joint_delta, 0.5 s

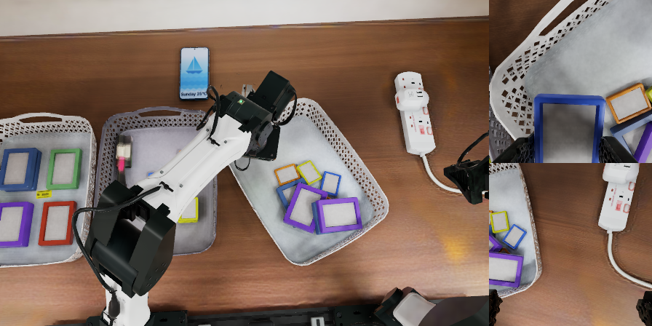R joints -48 77 80 -79 -33 -55, 241 -373 261, 53 23 -82, 24 -96 -11, 88. L joints -38 114 94 -57 -6 -26, 354 0 124, 25 -6 -97, -19 -98 1, 38. Camera 16 28 905, 36 -1 -93, -4 -100 -1

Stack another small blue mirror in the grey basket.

L712213241528530626462
